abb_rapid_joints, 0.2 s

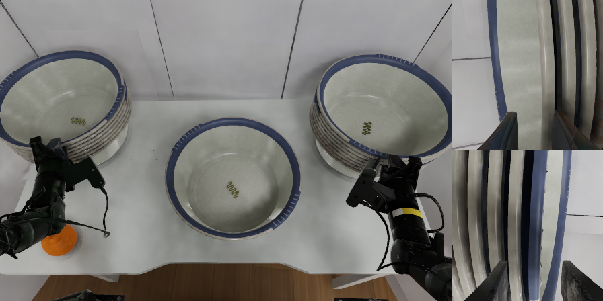R joints -12 71 -9 -1 -42 -89, 314 -363 226, 94 -21 -27, 26 -6 96, 30. L joints 17 82 -19 1 -44 90, 353 421 216, 90 33 -27, -26 -9 -96, 22. Camera -5 -2 804, 51 2 -86, 2 -100 -1
T_ROB_R: MoveAbsJ [-12.4,71.2,-8.8,-0.7,-42.3,-88.5], vmax, fine, tool0;
T_ROB_R: g_MoveTo 29.9;
T_ROB_L: MoveAbsJ [17.0,82.4,-19.4,0.8,-44.1,89.6], vmax, fine, tool0;
T_ROB_L: g_MoveTo 21.8;

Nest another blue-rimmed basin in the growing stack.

T_ROB_R: g_MoveTo 30.0;
T_ROB_L: MoveAbsJ [16.9,83.5,-21.0,0.8,-43.8,89.7], vmax, fine, tool0;
T_ROB_L: g_MoveTo 20.5;
